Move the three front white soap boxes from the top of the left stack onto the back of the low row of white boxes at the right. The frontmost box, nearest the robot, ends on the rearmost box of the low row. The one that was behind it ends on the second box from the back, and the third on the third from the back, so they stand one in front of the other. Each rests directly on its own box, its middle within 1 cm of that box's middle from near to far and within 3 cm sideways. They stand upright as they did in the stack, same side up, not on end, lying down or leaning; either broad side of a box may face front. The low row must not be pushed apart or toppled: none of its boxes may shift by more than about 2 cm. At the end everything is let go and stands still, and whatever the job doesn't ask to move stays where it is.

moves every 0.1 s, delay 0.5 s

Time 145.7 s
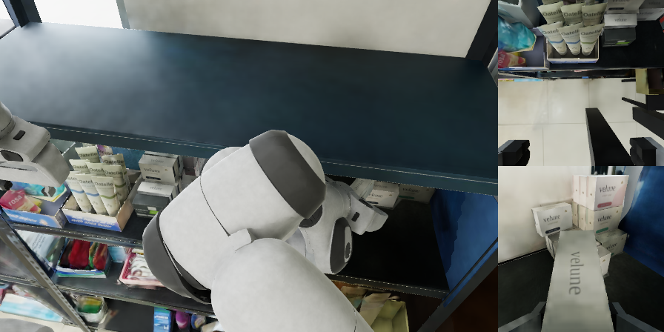C544 R568677404554559560573501432029e498579316 L395632366501600502599500484078e407546251

R504508497499503501500
R504508497499503501500e496506500
R504507497499503502500
R503506497498502501500
R502504498
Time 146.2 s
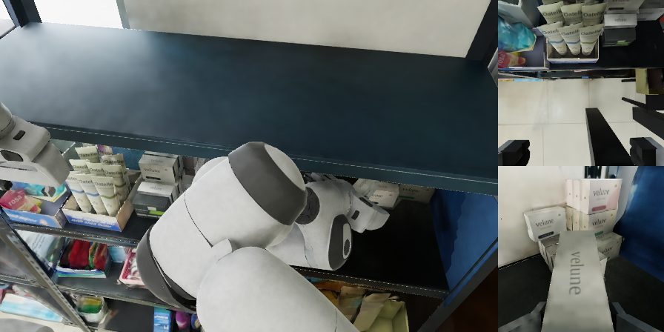C544 R570677405559556558570501428029e494585316 L395632366501600502599500484078e407546251

R501502499
hold
hold
hold
R510497511501503499500
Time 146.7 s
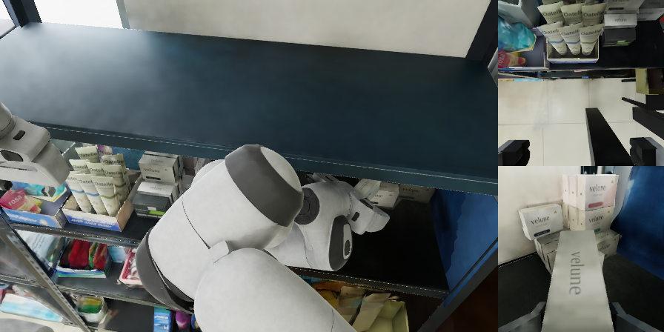C544 R571679405560557556568501427029e493586316 L395632366501600502599500484078e407546251

R520493522501506498500
R518494521502506498500
R522497526502507497500
R525503528503507497500
R529506530503507496500
